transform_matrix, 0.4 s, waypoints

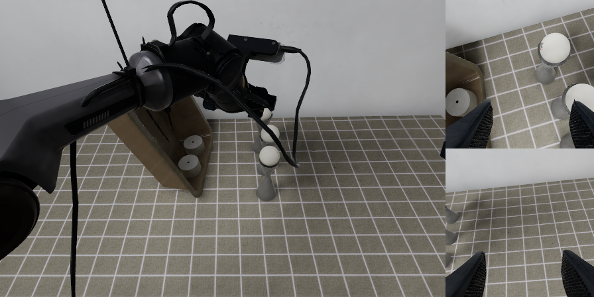R 249 -297 273, 82 1 -57, -5 -99 -9, 57. L 447 -8 203, 59 -19 -78, -32 -95 -1, 57. Camera 17 20 535, 69 1 -72, -1 -100 -3
right matrix: 0.565 -0.050 0.824 0.249 -0.103 -0.995 0.009 -0.297 0.819 -0.090 -0.567 0.273; gripper: 0.057
left matrix: 0.739 -0.320 0.594 0.447 -0.256 -0.948 -0.192 -0.008 0.624 -0.010 -0.782 0.203; gripper: 0.057

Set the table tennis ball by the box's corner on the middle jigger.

right gripper: 0.058
left matrix: 0.739 -0.332 0.587 0.445 -0.262 -0.943 -0.204 -0.011 0.621 -0.003 -0.784 0.201; gripper: 0.058
